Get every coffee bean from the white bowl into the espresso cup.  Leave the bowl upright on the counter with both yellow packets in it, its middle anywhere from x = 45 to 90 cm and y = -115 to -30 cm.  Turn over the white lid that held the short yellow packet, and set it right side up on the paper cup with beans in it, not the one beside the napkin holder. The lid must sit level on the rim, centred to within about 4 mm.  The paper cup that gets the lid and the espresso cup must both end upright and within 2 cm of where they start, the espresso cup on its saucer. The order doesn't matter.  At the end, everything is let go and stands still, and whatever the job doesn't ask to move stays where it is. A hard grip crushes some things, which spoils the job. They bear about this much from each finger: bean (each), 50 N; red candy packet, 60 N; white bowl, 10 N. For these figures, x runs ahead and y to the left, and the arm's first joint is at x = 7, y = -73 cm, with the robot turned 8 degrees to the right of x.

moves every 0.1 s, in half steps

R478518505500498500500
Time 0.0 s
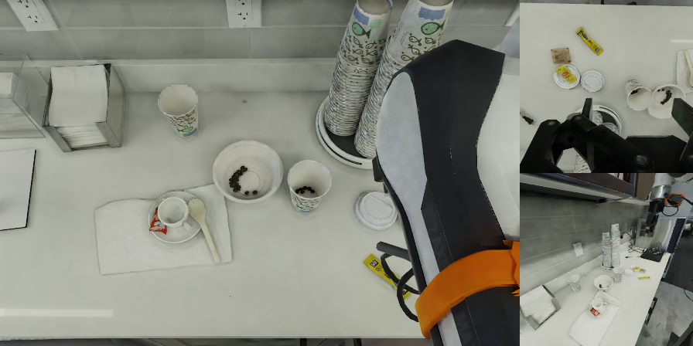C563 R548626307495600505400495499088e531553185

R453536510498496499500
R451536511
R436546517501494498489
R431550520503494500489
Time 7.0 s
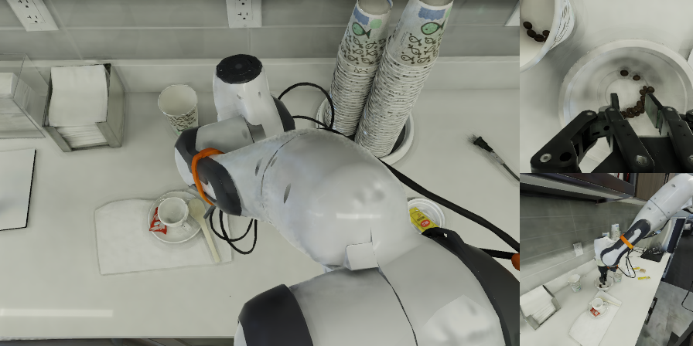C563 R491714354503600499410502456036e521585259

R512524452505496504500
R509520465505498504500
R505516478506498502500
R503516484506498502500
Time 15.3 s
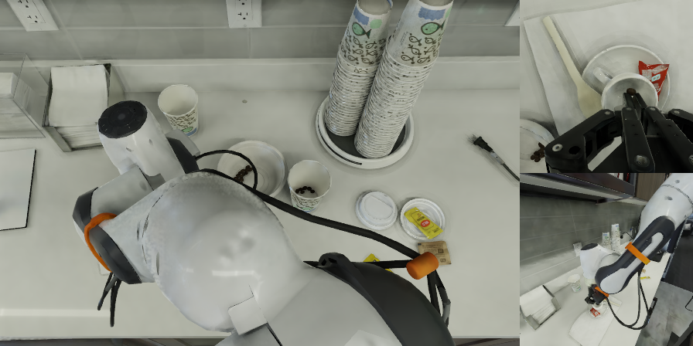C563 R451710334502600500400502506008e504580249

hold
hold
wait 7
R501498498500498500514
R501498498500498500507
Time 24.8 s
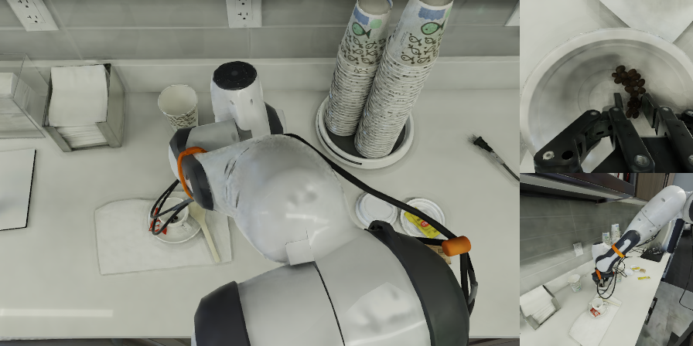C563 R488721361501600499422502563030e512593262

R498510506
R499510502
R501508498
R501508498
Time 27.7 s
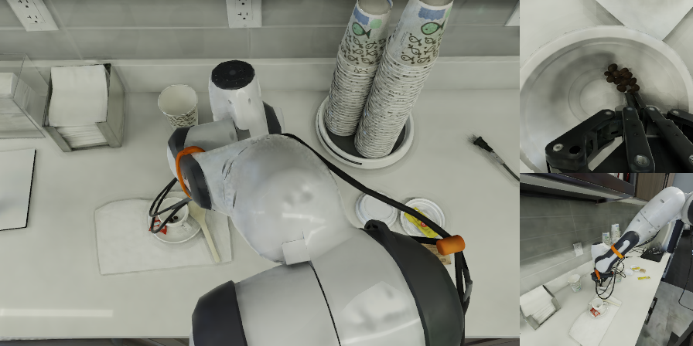C563 R487721363501600501423500563006e511593263

R533484473
R534484469
R529484466
R523490467
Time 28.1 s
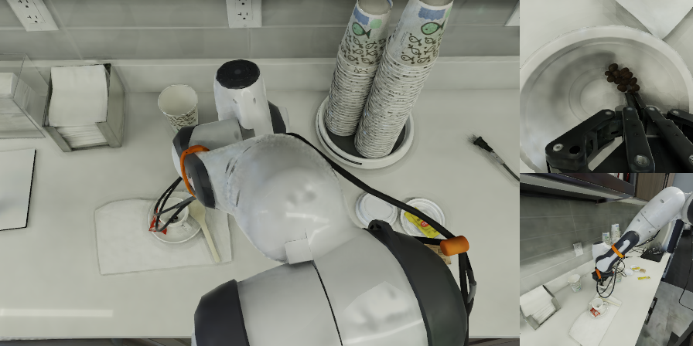C563 R490721363502600501423501564006e512593263

R517496467
R514502468
R514504468
R514506468
R514506468496496502514
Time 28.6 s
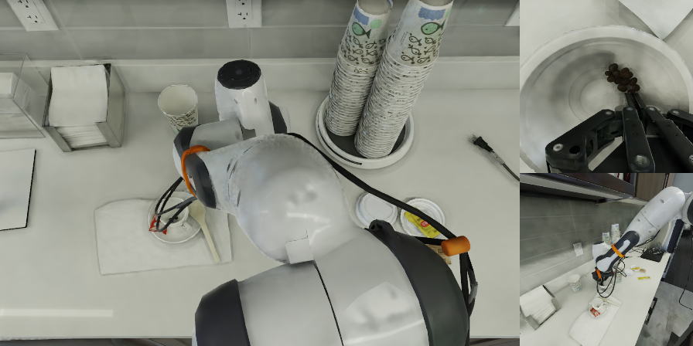C563 R490721363502600501423501564006e512593263

R514506468496496502514
R514506468497452500513
R510506469497408500505
R506506471497372500500
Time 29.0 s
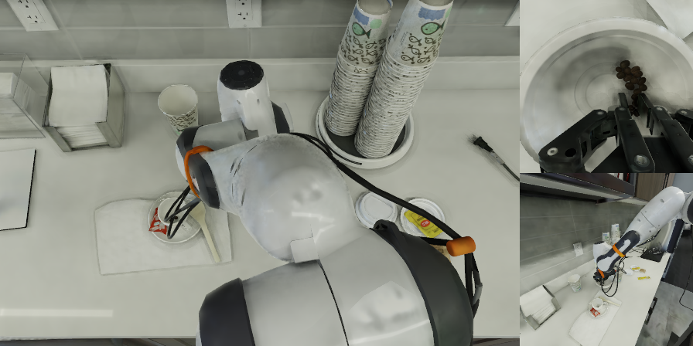C563 R492721363502600501411502545020e513593263

R506506468494356500500
R504506467494348500500
R503508466494344500500
R503508466496386499500
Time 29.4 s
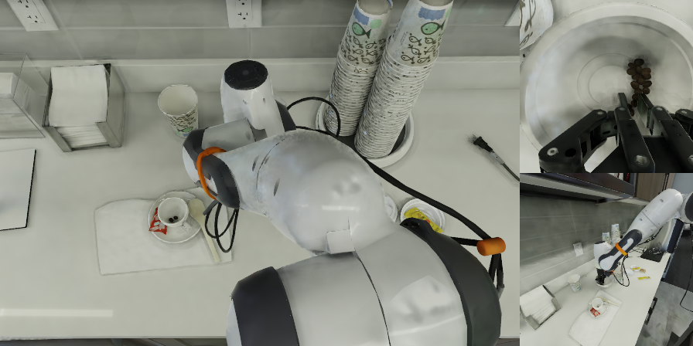C563 R492721363501600503403502476020e519593264

R504510467496430499500
R505510470496464499480
R505510470494478498480
R506510471494484498483
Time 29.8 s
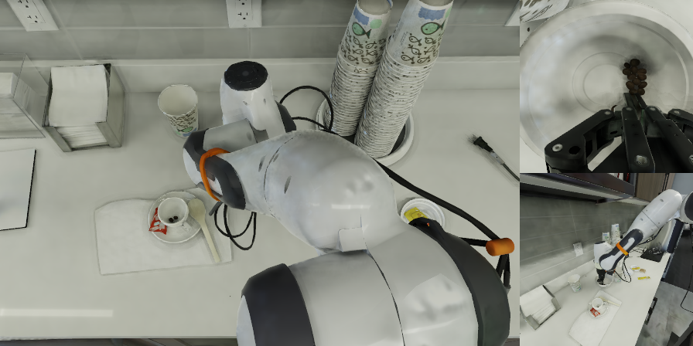C563 R490721362500600503409501459006e521593264

R515510473495488496492
R516510475495490496500
R516508475495490496500
R516508475495490496500
R516508475495490496496
R516508475495490496496
R516508475495490496496
R516508475495490496496
R516508475495490496496
R516508475495490496496
R516508475495490496496
R516508475495490496496
R516508475495490496496
R516508475495490496496
R516508475495490496496
R516508475495490496496
R516508475495490496514
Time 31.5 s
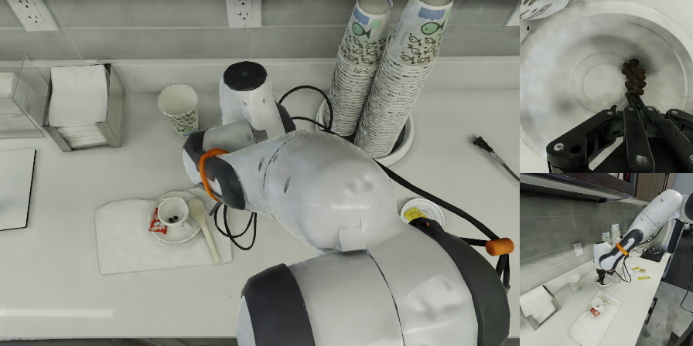C563 R490721362500600503409501459004e521593264

R516508475495490496511
R515508473494490498510
R511508472494490498500
R508484472494490498500
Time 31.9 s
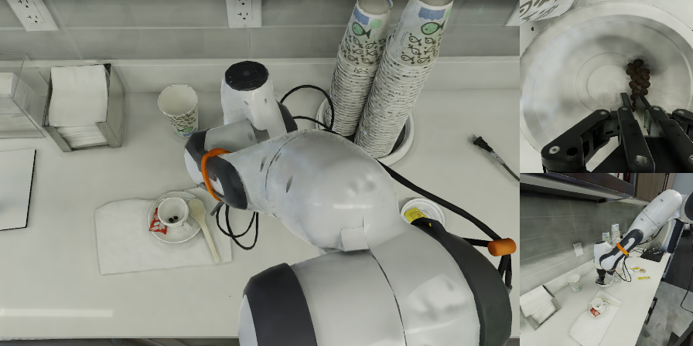C563 R491721362500600503409502459015e521593264

R508460472494490498500
R499424489494490498500
R492390504494490498500
R483380520496490499500
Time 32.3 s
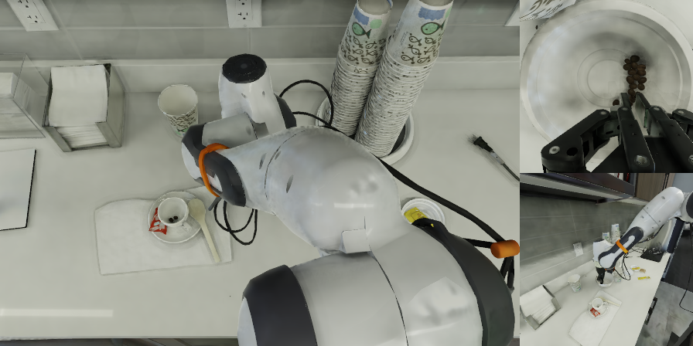C563 R490716363501600502409502458015e521592264

R477384530497492500500
R484416518497492500500
R490446505496492499500
R498468493496492499500
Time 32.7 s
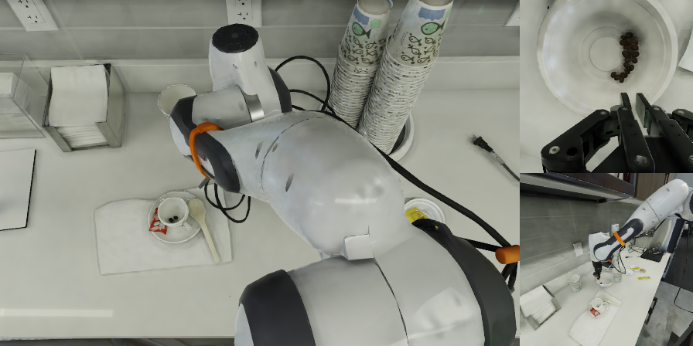C563 R488707368501600503409502458015e520590263

R499476489496492499500
R501478490496494499500
R501476490497494500500
R501478493497494500500
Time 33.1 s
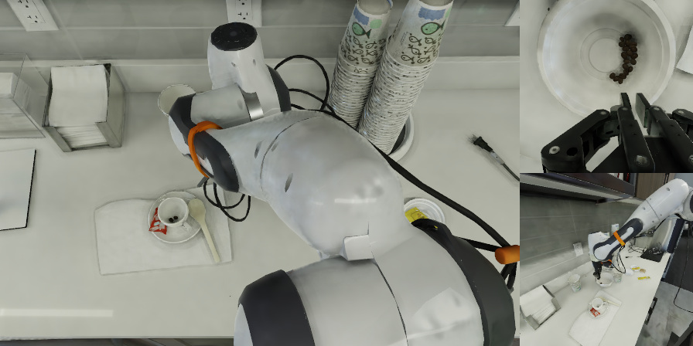C563 R488706367501600501410502456015e520590263

R501480493
R502482494
R504488495
R504494495
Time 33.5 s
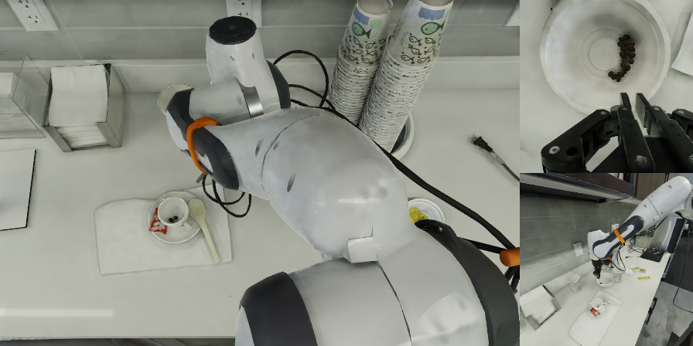C563 R488704367501600501411501455015e521590262

R504500495
R501504496
R501504496
R500504494
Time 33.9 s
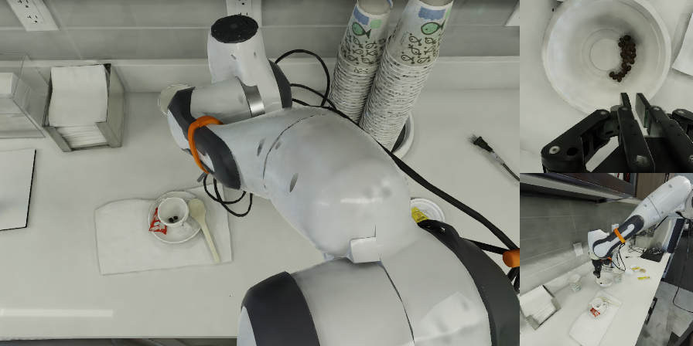C563 R488704367501600501411501455015e521589262

R501504496
hold
hold
hold
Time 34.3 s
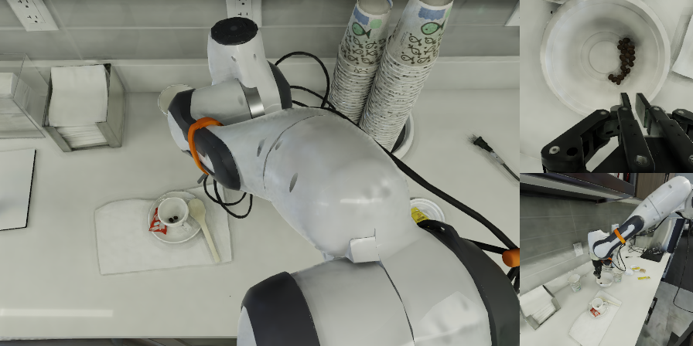C563 R488704366501600500411501455015e521589262

hold
hold
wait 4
R502508501502488501500
R506514500502476501500
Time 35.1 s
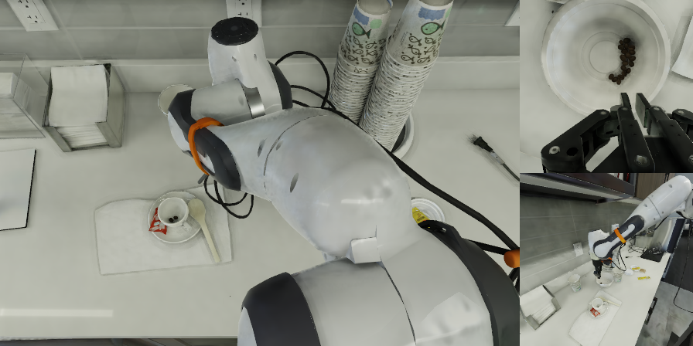C563 R488704366501600500412501453015e521589262

R511520496500464500500
R517524496501456498500
R518528497501452498507
R520530498501450498507
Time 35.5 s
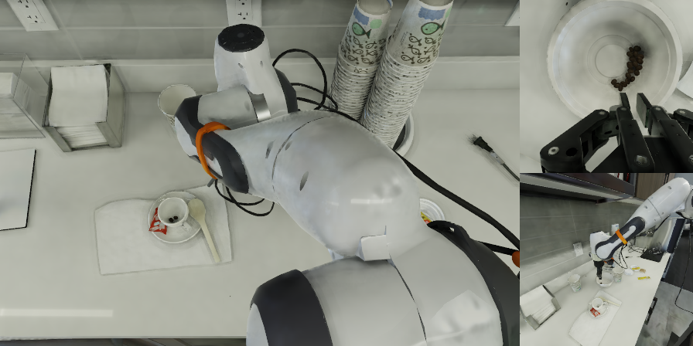C563 R490707364501600500423501436020e523589262

R517532499501450498507
R517534501503448500500
R512542505503454500500
R508548506503462500500
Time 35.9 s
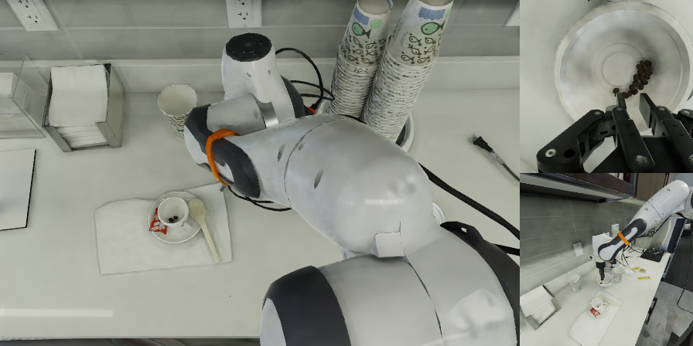C563 R493710363501600501440501420024e525589262

R502542510502474501500
R497540513502484501500
R494536516502490501500
R494534519
